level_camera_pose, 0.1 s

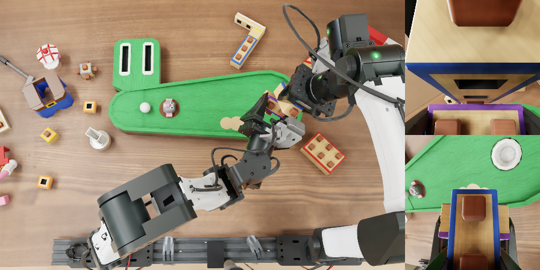R 177 689 281, -42 90 13, 84 44 -32, 31. L 159 726 285, 37 0 93, 84 43 -34, 64. Camera 907, -1 96 28, 100 1 0
R544672320458590513584544468031 L540682321537500593584543466064

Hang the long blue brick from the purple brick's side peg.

R541675318456589507584544467019 L542675322540494592585539466051
